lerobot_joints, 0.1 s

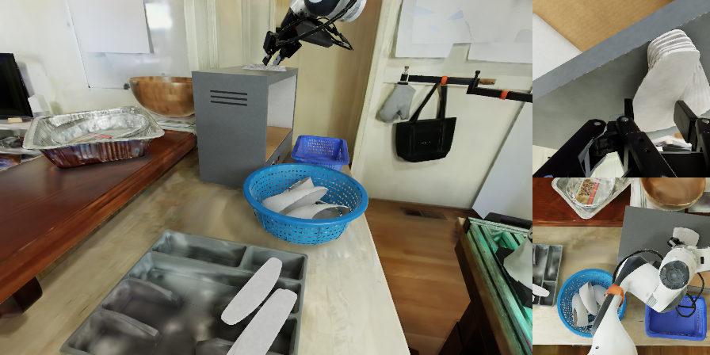R joints -16 19 -3 -92 5 149 5, 764 -259 366, 59 -18 -79, 42 90 12, 40. Camera 403 608 401, 35 -83 -44, -92 -40 4
{"j1.pos": -16.1, "j2.pos": 18.9, "j3.pos": -3.5, "j4.pos": -91.7, "j5.pos": 5.4, "j6.pos": 149.3, "j7.pos": 5.3, "grip.pos": 47}

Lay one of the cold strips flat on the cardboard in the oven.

{"j1.pos": -17.1, "j2.pos": 12.3, "j3.pos": -3.6, "j4.pos": -97.1, "j5.pos": 5.5, "j6.pos": 147.1, "j7.pos": 2.6, "grip.pos": 33}
